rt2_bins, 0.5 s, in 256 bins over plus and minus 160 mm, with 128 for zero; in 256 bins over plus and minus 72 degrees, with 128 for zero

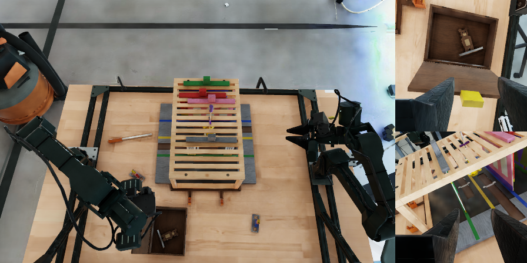R 72 -291 214, 18 91 -37, 90 -30 -31, 30. L -211 181 224, -16 -26 -95, -97 -13 20, 40. Camera -297 12 1047, 41 1 -91, 2 -100 0

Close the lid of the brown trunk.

0 128 128 128 128 128 128 159 119 158 116 113 107 115 126
